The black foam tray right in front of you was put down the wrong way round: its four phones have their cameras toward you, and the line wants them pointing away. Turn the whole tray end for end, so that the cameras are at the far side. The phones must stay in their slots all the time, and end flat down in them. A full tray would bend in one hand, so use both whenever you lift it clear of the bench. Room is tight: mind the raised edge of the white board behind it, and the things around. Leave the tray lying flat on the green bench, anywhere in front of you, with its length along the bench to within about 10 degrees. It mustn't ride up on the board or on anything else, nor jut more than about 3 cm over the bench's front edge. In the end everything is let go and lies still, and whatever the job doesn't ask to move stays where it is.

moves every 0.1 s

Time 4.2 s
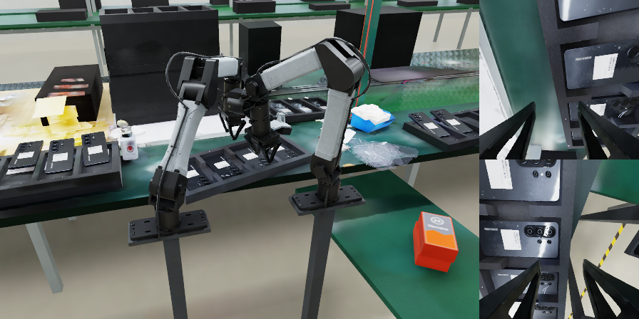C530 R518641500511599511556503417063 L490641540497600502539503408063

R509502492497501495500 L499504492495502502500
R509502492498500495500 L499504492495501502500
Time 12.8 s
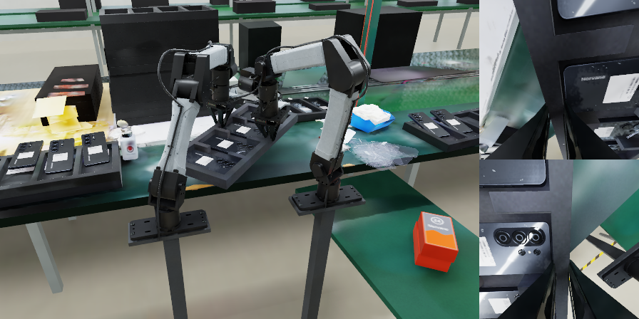C530 R523630511508599513588499453020 L480630536497600498582501443022

R497494526500467499490 L477495475498471500490
R493496528500467499490 L476497476497470500490
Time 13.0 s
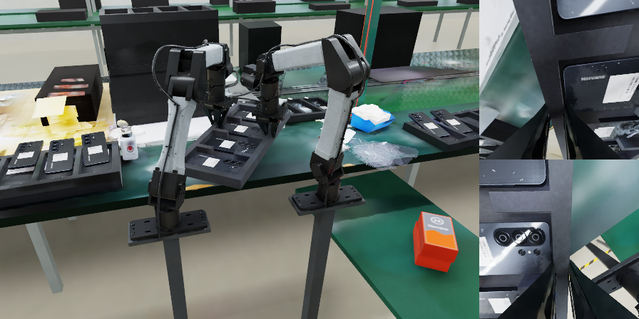C530 R523629515506599514594499467020 L477629533498600498589501455022

R488498530500467499490 L475498476497470500490
R485498530500467500490 L476498475497470500490
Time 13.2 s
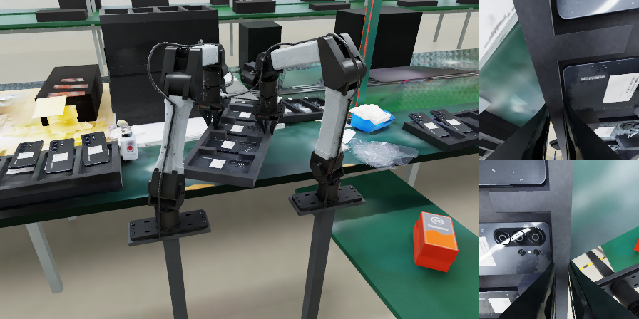C530 R521629519504599514598498481020 L474629530498600497595501468022

R482498530501467500490 L476498474498470500490
R479498530501467500490 L477497474498470500490
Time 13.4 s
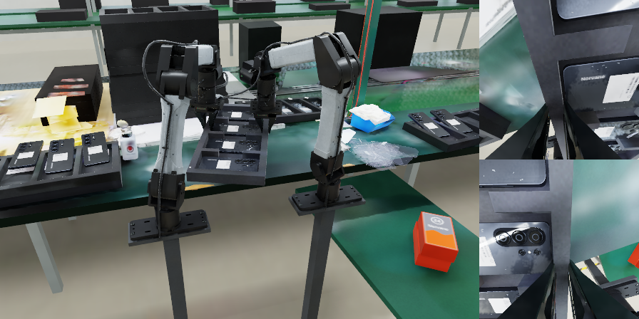C530 R519629523502599514600499495020 L470629527499600497598501483022

R477498530500467500490 L478497474498470500490
R474499531500467500490 L479497475498470500490
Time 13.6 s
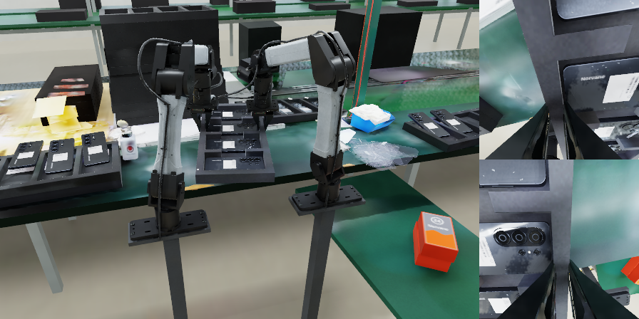C530 R515629527500599514599499510020 L466629524499600497600501497022

R472499530500467500490 L482498475498470499490
R470500528501467500490 L483499474498470499490
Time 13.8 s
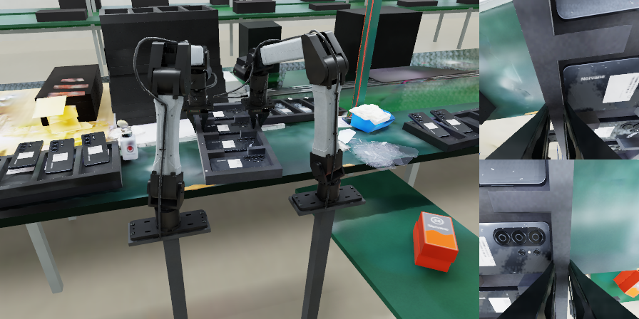C530 R511629532497599514597499525020 L463629521499600497599501512022

R468500527501467500490 L486499473498470499490
R467500525501467499490 L488499473497470498490
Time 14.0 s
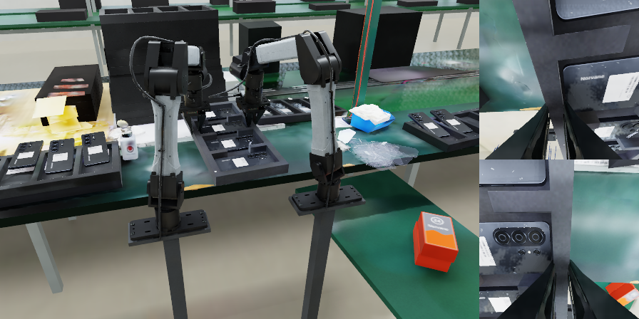C530 R506629536495599513592500539020 L460628519499600498597501526022

R466500524501467499490 L491499472497469498490
R466501522501468499490 L493499471497469498490
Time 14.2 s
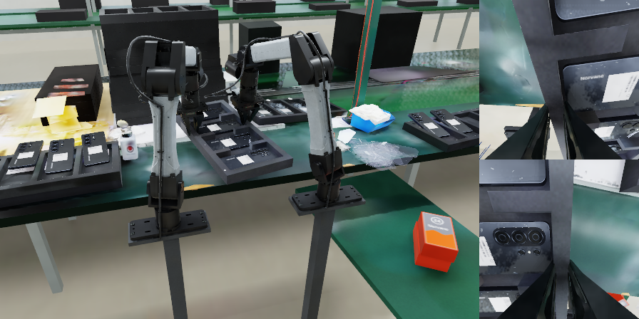C530 R501629540493599512586500552020 L459628516500600499592501539022

R465501519501468499490 L496500470496469498490
R465501517501468499490 L498500470496468497490
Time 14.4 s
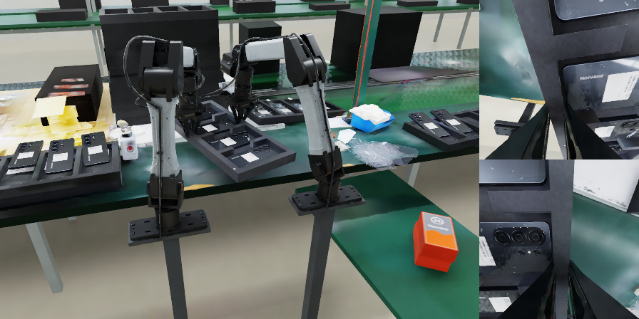C530 R496629542491599511577500563020 L457628513500600499586501552022

R465502516501468499490 L502500471496468497490
R465502514501468499490 L505501471496468497490
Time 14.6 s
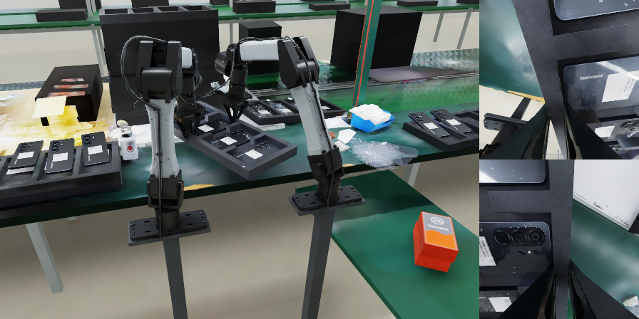C530 R491629545489599509567501574020 L457628510500600499577501563022

R466503511501467500490 L508501472496468497490
R467503509501467500490 L512501472496467497490
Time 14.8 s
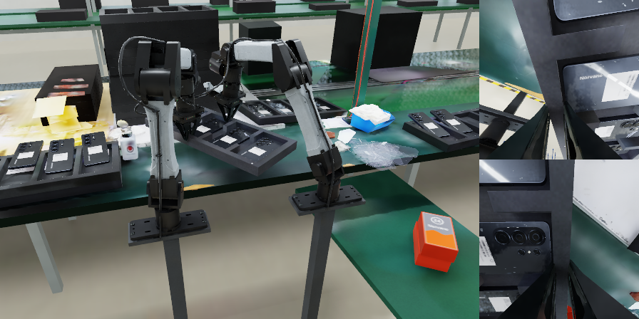C530 R486629546488599507556501583020 L457628507500600499568501573022

R469503506501467500490 L517501472496467497490
R471503504501467500490 L521501473497466496490
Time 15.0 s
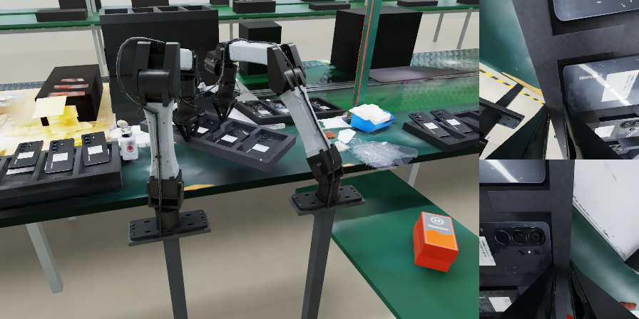C530 R482629547487599505544501590020 L458628504500600500557500582022

R472505501502467500490 L524503474497466496490
R472507499502466500490 L526505476497466496490
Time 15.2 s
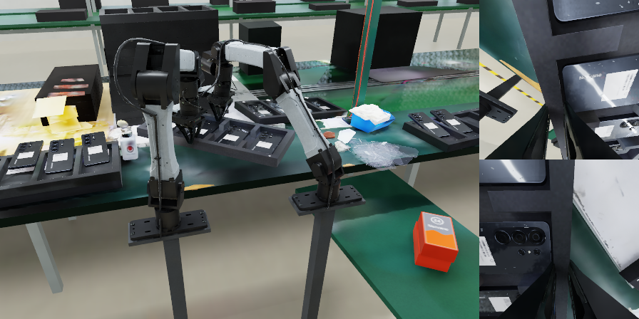C530 R478629547487599503531502595020 L461628501500600500545500589022

R471511498502466501490 L527510478497465496490
R470515497502466501490 L528515481497465495490
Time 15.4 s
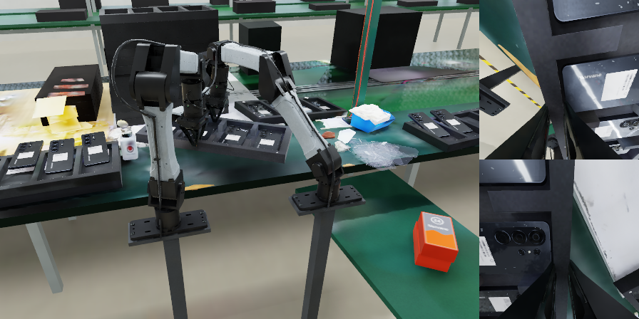C530 R475630546487599501517502599020 L464629498500600501532500595022

R470523495501465501490 L529524483497464495490
R470528493501465502490 L530532486497464495490
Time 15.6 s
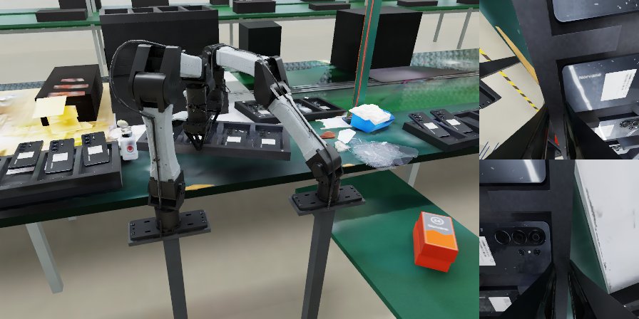C530 R471634545488599498503502600020 L468632496500600501518499598023

R474534493501469503490 L528540489497467495490
R477536494502473503490 L525545492498471495490
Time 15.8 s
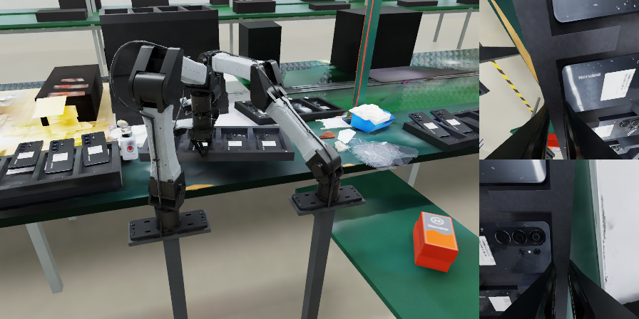C530 R469639544489599496491503600020 L471637494500600501507499600023

R481529496502478504490 L519539495498477496490
R484525499502483505490 L515535498498481496490
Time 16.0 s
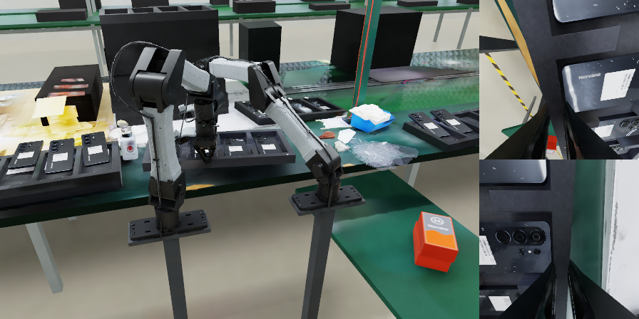C530 R467644542490599495483503599020 L473642493501600501500499600023

R487523502502486505490 L512533500498484496490
R488522502502488505490 L510532500498487496490
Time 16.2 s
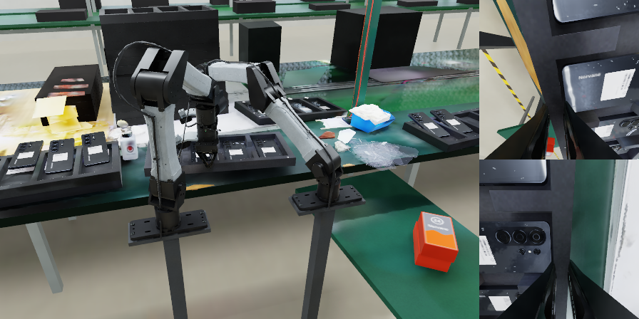C530 R467648542490599495481503598020 L474646493501600501497499600023

R489519502502490505490 L509530500498488496490
R490515502502490505490 L508526500498489496490
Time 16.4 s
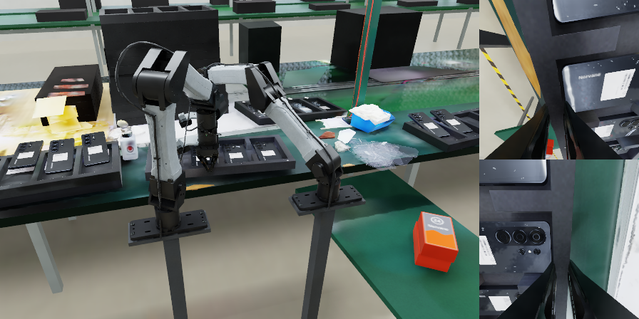C530 R466651542490599494480504598020 L474649493501600501496499600023

R490512502502491505490 L507523500498489496490
R491508502502491505490 L507519500498489496490
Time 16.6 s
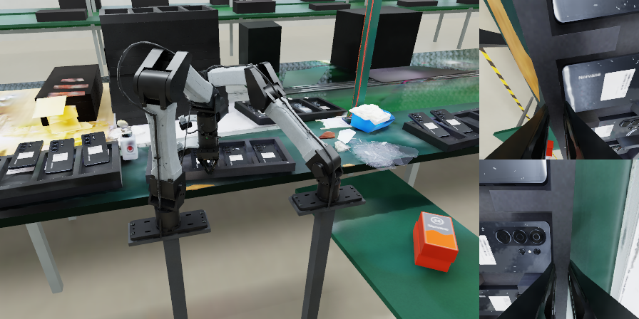C530 R466653542490599494480504598020 L474651493501600501496499600023

R491505502502491505490 L507516500498490496490
R490504502502492505540 L506514500498490497539
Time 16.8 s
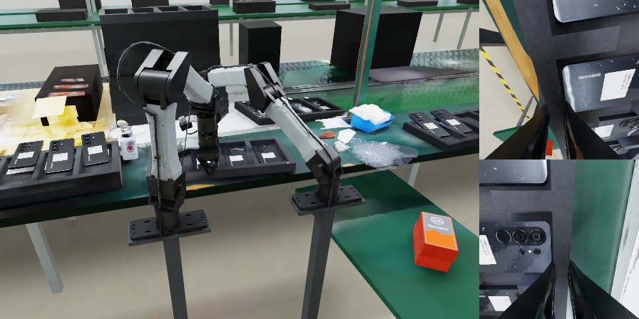C530 R466653542490599495477503597025 L475651493501600501497499600027

R490503502502492505540 L506514500498490497539
R491503501501496504531 L505514500497488497529
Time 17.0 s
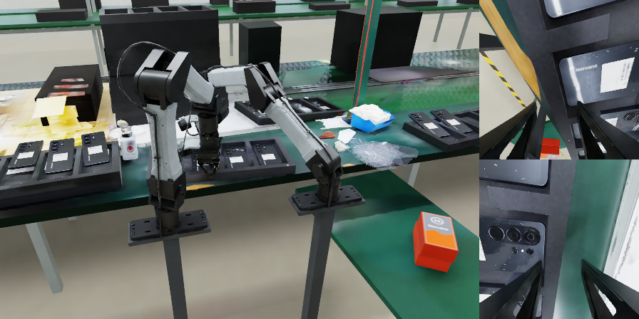C530 R465653545487599499467497594058 L476651493502600501505499600060

R496503495496504502500 L502514501497481497500
R498504491494508501500 L501514501497478497500
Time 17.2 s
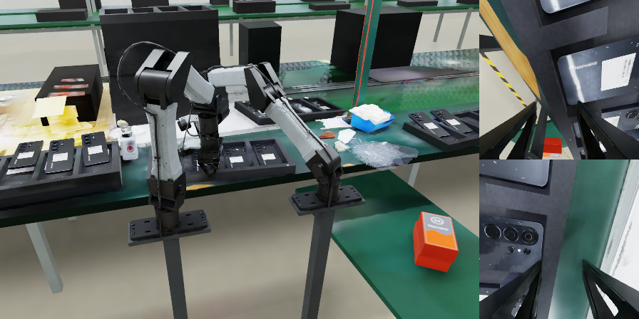C530 R464653545487599500464495593060 L477652493503600501507499600060

R498504491494509501500 L501513501497478498500
R499504491494509501500 L499510499497479499500
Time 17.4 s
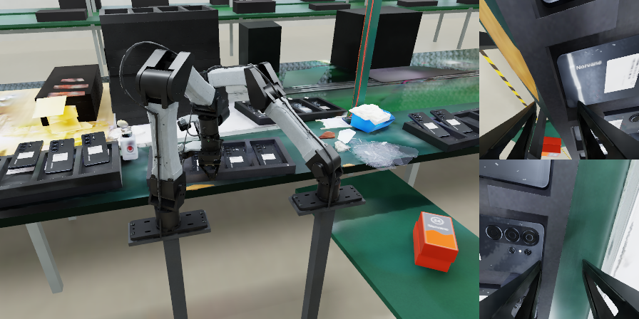C530 R464653545486599499465496593060 L477653493504600500505500600060

R499503492495509500500 L498506499498480499500
R499503493495508500500 L498505499498482500500
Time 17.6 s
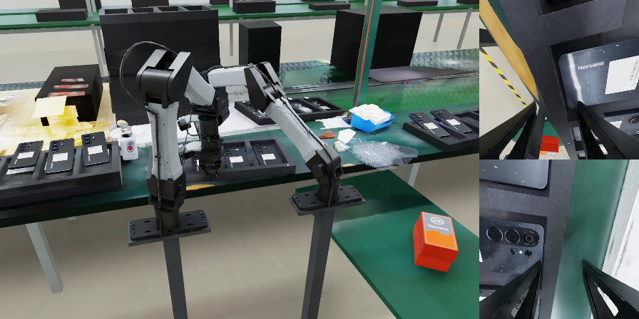C530 R464653545486599499466496594060 L477653493505600500503500600060

R499496493496506500500 L498498499499483500500
R501489496497504499500 L497491500499484500500
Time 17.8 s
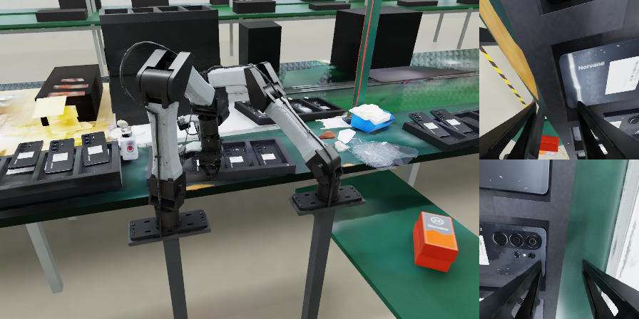C530 R464653543485599496470499595060 L477653493505600500502500600060

R504474498 L495476499499484500500
R506460500 L492461498499484500500
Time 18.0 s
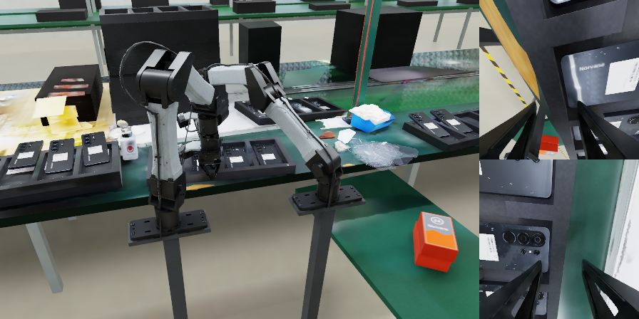C530 R463649543485599496471500596060 L477652493505600499501501600060

R523453497 L479448495500485500500
R542451492 L465443490499486500500
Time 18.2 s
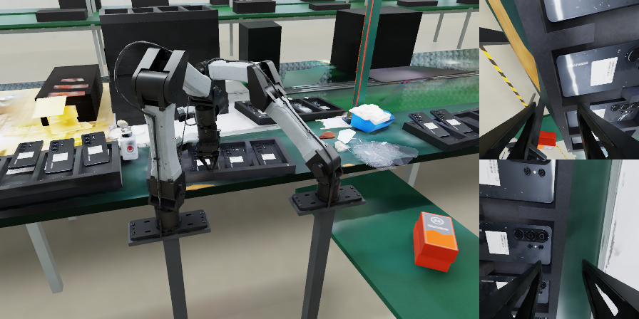C530 R465644541485599494471501596060 L474644494506600502499498600060

R538461493 L469460486497487501500
R524469501 L482478486495488502500
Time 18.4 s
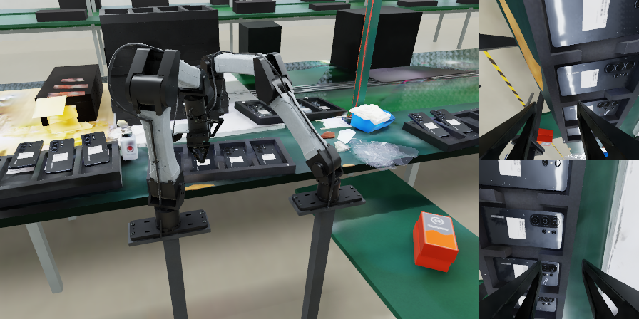C530 R471637539486599494472502596060 L468637493506600503497498600060

R510484507504499501500 L495492488495490502500
R506497504 L498495493497489501500
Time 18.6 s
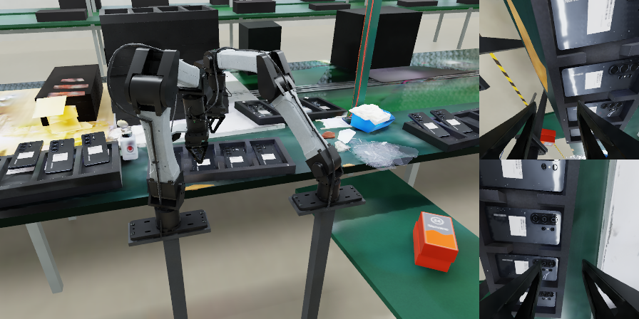C530 R472636540485599494473502596060 L468637492505600500498500600060

R505498504 L499495496498489501500
R503495505 L500495498499488501500
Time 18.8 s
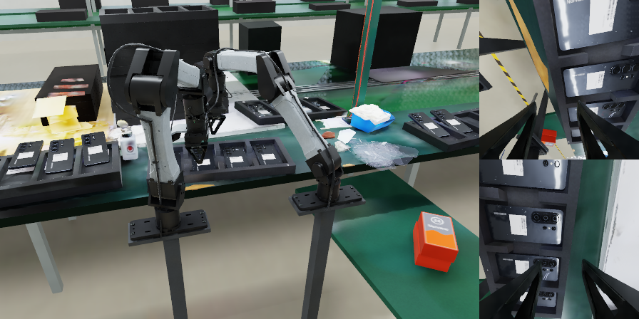C530 R472636539486599494472502596060 L468637491505600499497501600060

R503495505 L500495499500488501500
R503495505 L500496501500489501500
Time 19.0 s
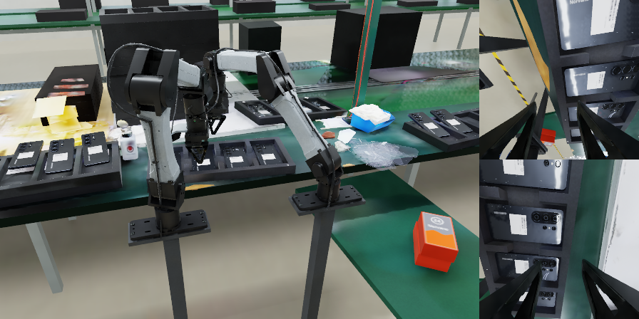C530 R472636539486599494471502596060 L468636491505600499495502600060

R503495505 L499497501500490500500
R502495505 L499498501501492500500
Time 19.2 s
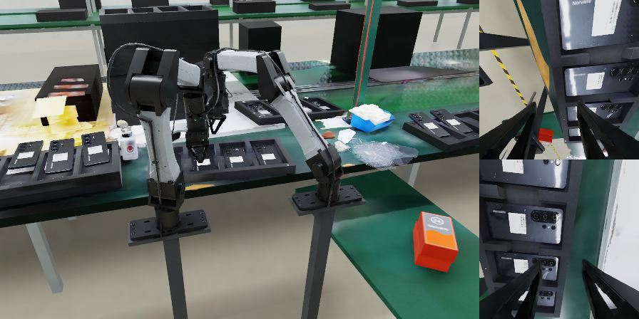C530 R473636540486599494471501596060 L468636491505600499492502600060

R501495503 L499499501501494500500
R500496502 L499499500501496500500
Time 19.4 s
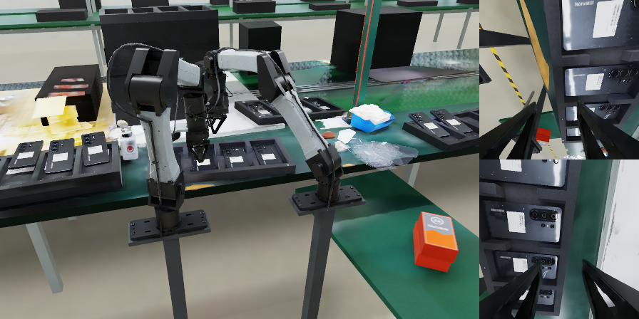C530 R473636540486599495471501596060 L468636491505600499489502599060

R499497501
R499498501
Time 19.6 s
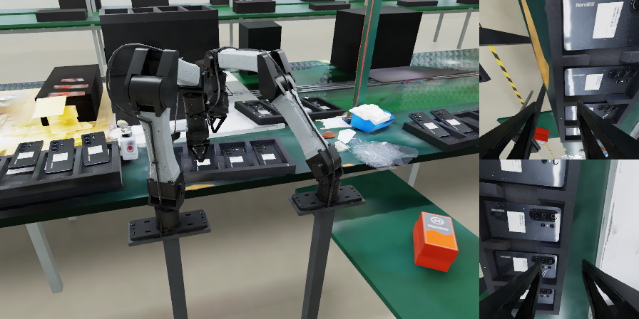C530 R473635541486599496471500596060 L468635491505600500487501599060

hold
L499502500
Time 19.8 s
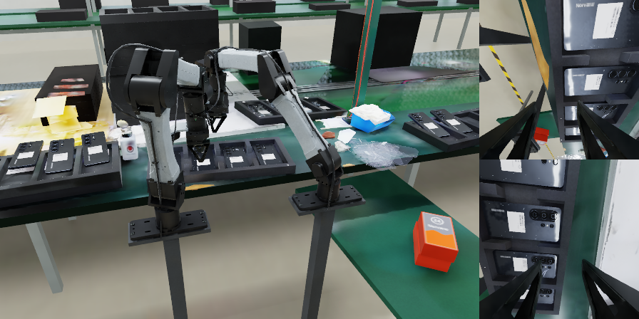C530 R473635541486599496471500596060 L468635491505600500487501599060

hold
hold
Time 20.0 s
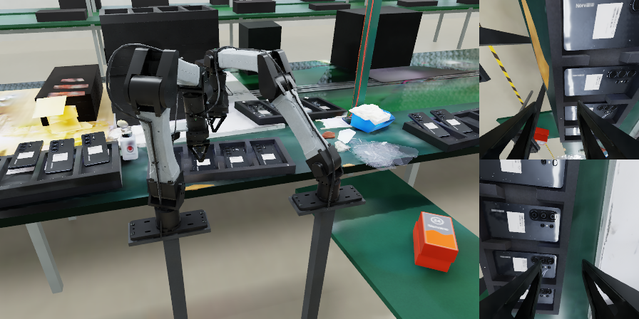C530 R473635541486599496471499596060 L468635491505600500487501599060

hold
hold
hold
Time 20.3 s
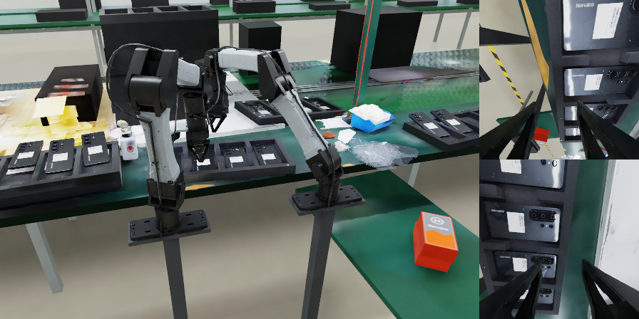C530 R473634541486599496471499596060 L468635491505600500487501599060

hold
hold
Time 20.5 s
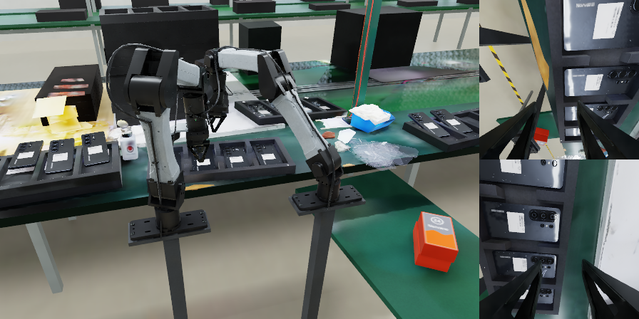C530 R473634541486599496471499596060 L468636491505600500487501599060

hold
hold
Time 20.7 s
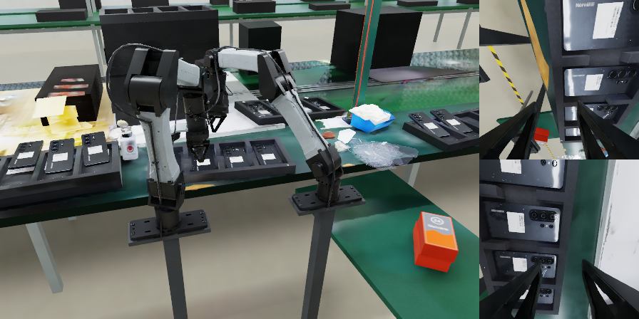C530 R473634541486599496471499596060 L468636491505600500487501599060

hold
hold
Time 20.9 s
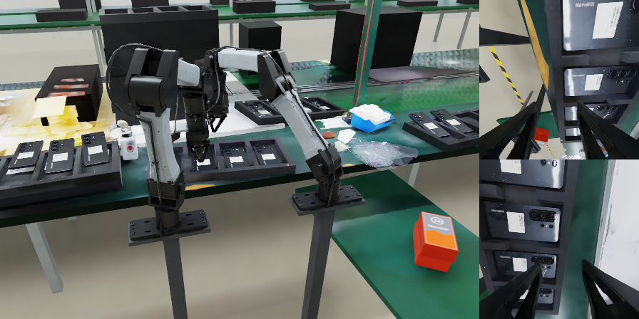C530 R473634541486599496471499596060 L468636491505600500488501599060

hold
hold
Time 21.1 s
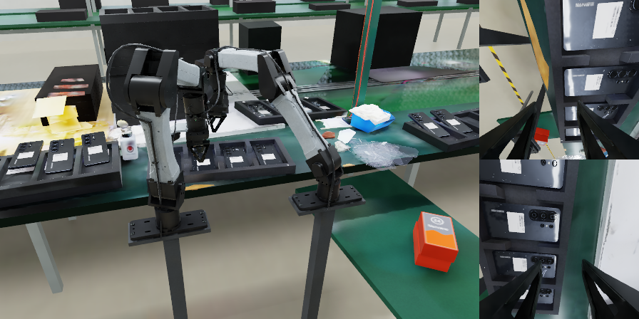C530 R473634541486599496471499596060 L468636491505600500488501599060

hold
hold
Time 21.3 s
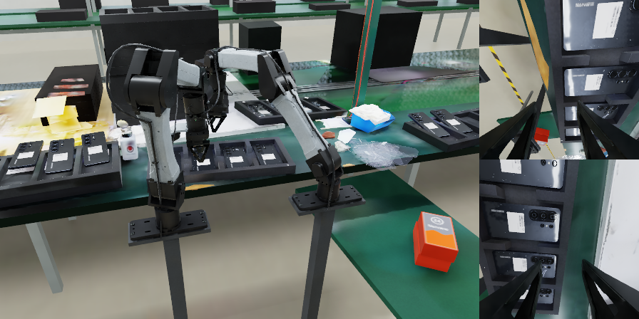C530 R473634541486599496471499596060 L468636491505600500488501599060

hold
hold
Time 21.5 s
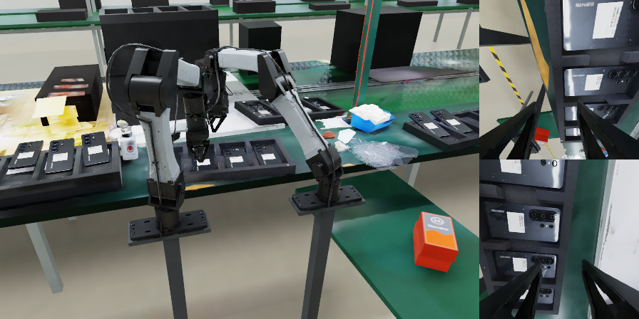C530 R473634541486599496471499596060 L468636491505600500488501599060

done
